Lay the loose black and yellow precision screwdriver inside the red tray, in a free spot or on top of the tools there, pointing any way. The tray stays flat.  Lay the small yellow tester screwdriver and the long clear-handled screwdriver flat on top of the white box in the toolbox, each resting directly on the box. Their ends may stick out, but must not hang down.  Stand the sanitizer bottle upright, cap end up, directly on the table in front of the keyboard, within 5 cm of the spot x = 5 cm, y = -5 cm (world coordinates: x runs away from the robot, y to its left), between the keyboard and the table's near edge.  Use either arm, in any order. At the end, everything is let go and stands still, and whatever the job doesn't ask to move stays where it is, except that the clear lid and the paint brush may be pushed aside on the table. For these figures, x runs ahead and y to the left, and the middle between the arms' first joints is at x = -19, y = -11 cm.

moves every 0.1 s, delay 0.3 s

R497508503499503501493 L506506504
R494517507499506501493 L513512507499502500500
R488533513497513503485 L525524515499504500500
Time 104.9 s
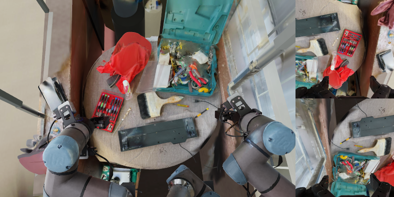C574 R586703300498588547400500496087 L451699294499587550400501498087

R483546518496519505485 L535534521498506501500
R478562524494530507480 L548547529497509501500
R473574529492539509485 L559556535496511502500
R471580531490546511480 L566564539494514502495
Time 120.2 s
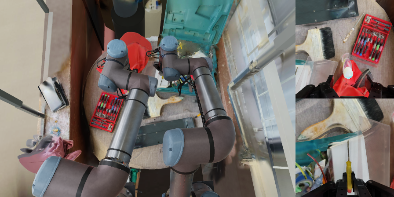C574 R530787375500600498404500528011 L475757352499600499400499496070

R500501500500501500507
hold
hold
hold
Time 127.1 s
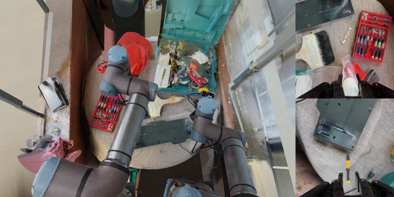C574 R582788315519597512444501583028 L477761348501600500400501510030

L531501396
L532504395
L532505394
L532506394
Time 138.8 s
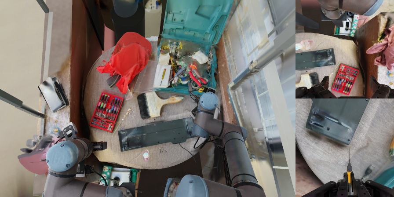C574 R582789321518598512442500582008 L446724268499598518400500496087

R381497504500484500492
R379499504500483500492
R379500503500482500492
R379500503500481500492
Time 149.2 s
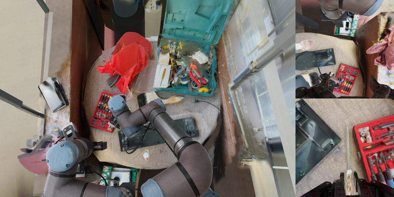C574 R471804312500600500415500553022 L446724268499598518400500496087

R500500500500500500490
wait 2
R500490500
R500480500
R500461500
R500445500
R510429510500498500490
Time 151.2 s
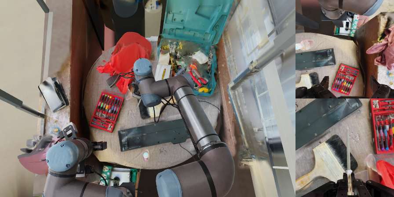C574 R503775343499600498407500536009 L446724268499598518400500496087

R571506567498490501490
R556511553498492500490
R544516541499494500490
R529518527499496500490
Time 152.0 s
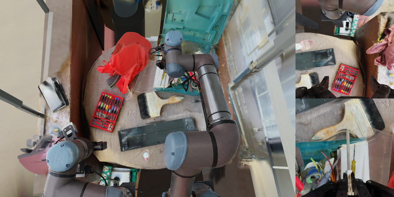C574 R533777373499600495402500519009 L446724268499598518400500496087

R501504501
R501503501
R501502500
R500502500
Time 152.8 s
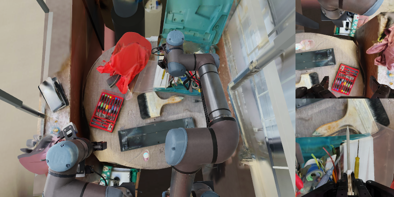C574 R536781375499600495402500518009 L446724268499598518400500496087

hold
R500501499
R500503499
R500507499
R500510499
R500512500
R500514500
R500513500
R500512500
R500509500
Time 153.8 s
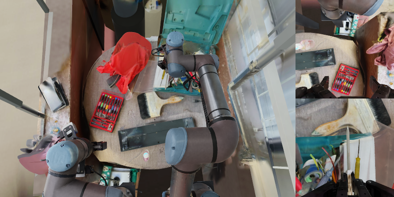C574 R536783375499600495402500518009 L446724268499598518400500496087

R500507500
R500504500500501500514
R500503500500501500507
R500502500500501500507
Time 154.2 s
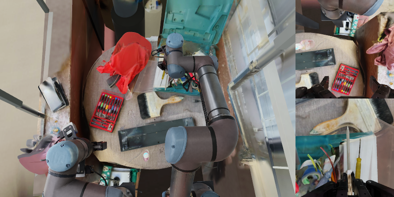C574 R536786375499600495402500518009 L446724268499598518400500496087

R500501500500500500507
R500501500500500500507
hold
hold
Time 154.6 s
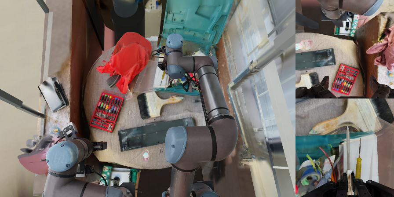C574 R536786375499600495402500519015 L446724268499598518400500496087

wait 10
R500491500
R500482500
R500464500
R500447501
R500438500500500500514
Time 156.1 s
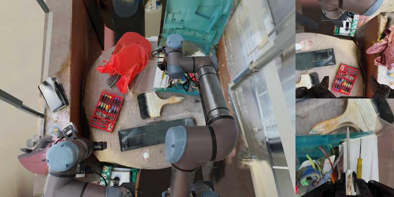C574 R536787375499600495402500519017 L446724268499598518400500496087

R500432500500500500514
R500438500500500500540
R500444500500500500540
R500457500501500500540
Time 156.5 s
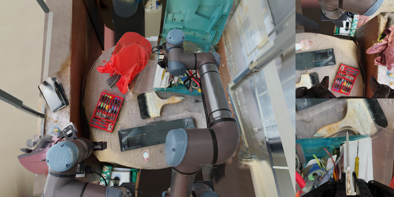C574 R536778375499600494402500519017 L446724268499598518400500496087

R500468500501500500540
R500479500501500500540
R500486501501500500533
R500491501500500500528
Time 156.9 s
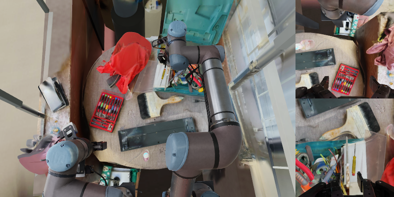C574 R536764375499600494402500519046 L446724268499598518400500496087

R500494501500500500521
R500496501500500500514
R500498500500500500505
hold
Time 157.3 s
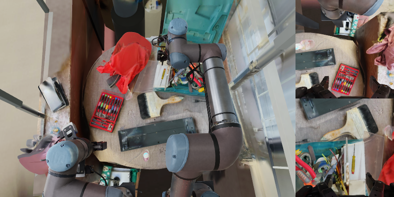C574 R536760375499600494402500519078 L446724268499598518400500496087

hold
hold
hold
hold
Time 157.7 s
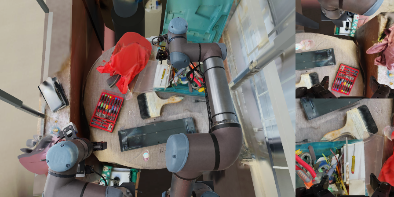C574 R536759375499600494402500519087 L446724268499598518400500496087

hold
hold
hold
hold
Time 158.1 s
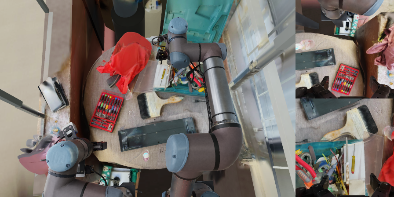C574 R536759375499600494402500519087 L446724268499598518400500496087

hold
hold
hold
hold
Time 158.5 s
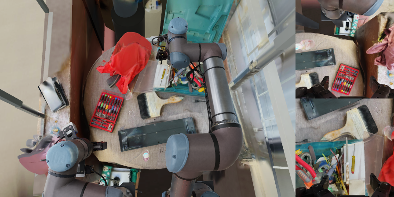C574 R536759375499600495402500519087 L446724268499598518400500496087

done
